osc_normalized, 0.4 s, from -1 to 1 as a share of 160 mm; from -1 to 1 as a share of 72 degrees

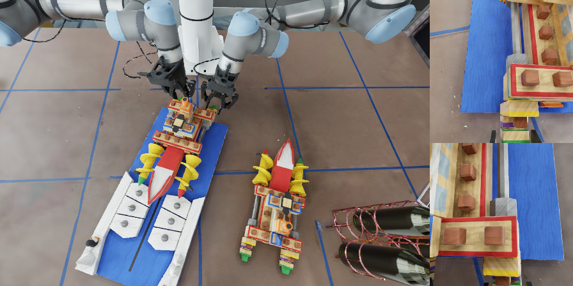R 319 -66 77, 22 9 -97, -33 -93 -16, 47. L 364 56 76, 27 -26 -93, -34 -93 16, 48. Camera 795 8 705, -42 7 -91, 6 100 5

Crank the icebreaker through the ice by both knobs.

[0.002, -0.002, -0.003, 0.000, 0.000, 0.000, 0.83, 0.000, 0.000, 0.000, 0.000, 0.000, 0.000, 0.82]
